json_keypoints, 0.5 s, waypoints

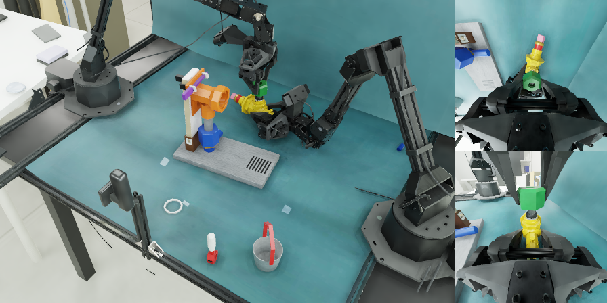R 192 24 31, 22 97 -11, 98 -22 -1, 40. L 194 33 113, 1 -4 -100, 100 9 0, 41. Camera -682 -439 796, 61 40 -69, 55 -84 0
{"right": {"points": [165.8, -92.9, 43.5, 162.7, 30.1, 31.0, 221.1, 17.0, 30.6]}, "left": {"points": [192.7, 38.7, 232.6, 224.3, 36.0, 112.9, 163.1, 30.7, 112.6]}}

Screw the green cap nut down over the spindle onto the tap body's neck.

{"right": {"points": [164.9, -93.5, 43.4, 180.3, 25.1, 30.0, 199.8, 20.9, 29.8]}, "left": {"points": [193.5, 38.0, 227.0, 220.0, 35.1, 106.9, 165.9, 30.9, 107.4]}}
